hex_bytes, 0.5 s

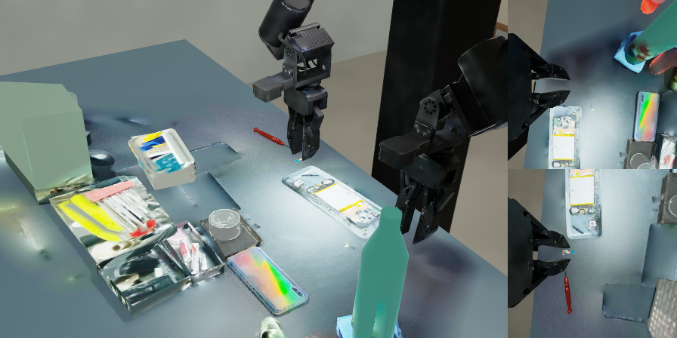R 112 712 1182, 0 100 1, -60 -1 80, 27. L 286 689 865, -10 99 -8, -62 0 78, 27. Camera 733, 0 54 84, 100 -1 0

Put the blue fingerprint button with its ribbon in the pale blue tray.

7FF7F584C7FC8017FEBDE800800800800800800BD7
